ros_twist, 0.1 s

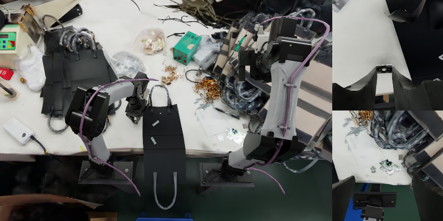R 278 -304 314, 47 -1 -88, 0 -100 1, 87. L 241 155 26, 0 0 -100, -25 -97 0, 22. Camera -163 -8 913, 46 2 -89, 2 -100 -1

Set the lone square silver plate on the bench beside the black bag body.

right_twist: {linear: {x: 0.000, y: 0.000, z: 0.000}, angular: {x: 0.00, y: 0.00, z: 0.00}}
right_gripper: {position: 0.087}
left_twist: {linear: {x: 0.001, y: 0.001, z: 0.005}, angular: {x: 0.00, y: 0.00, z: 0.00}}
left_gripper: {position: 0.017}
